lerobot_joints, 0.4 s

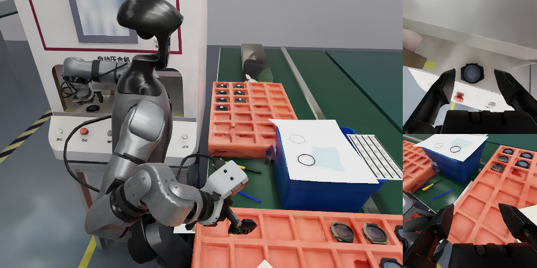R joints 21 -37 -71 -47 27 74 72, 168 -284 182, 76 31 -58, 34 -94 -5, 80. L joints 88 19 43 9 -99 16 -8, -244 437 93, -1 68 -73, 100 3 1, 69. Camera 33 -637 606, 14 82 -55, 99 -16 0
{"right_j1.pos": 20.8, "right_j2.pos": -37.3, "right_j3.pos": -70.8, "right_j4.pos": -47.0, "right_j5.pos": 26.7, "right_j6.pos": 73.8, "right_j7.pos": 72.1, "right_grip.pos": 100, "left_j1.pos": 87.7, "left_j2.pos": 18.9, "left_j3.pos": 43.3, "left_j4.pos": 9.2, "left_j5.pos": -98.7, "left_j6.pos": 15.7, "left_j7.pos": -8.4, "left_grip.pos": 86}

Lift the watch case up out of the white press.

{"right_j1.pos": 20.8, "right_j2.pos": -37.3, "right_j3.pos": -70.8, "right_j4.pos": -47.0, "right_j5.pos": 26.7, "right_j6.pos": 73.8, "right_j7.pos": 72.1, "right_grip.pos": 100, "left_j1.pos": 83.3, "left_j2.pos": 17.4, "left_j3.pos": 45.1, "left_j4.pos": 13.2, "left_j5.pos": -92.7, "left_j6.pos": 17.1, "left_j7.pos": -11.6, "left_grip.pos": 87}
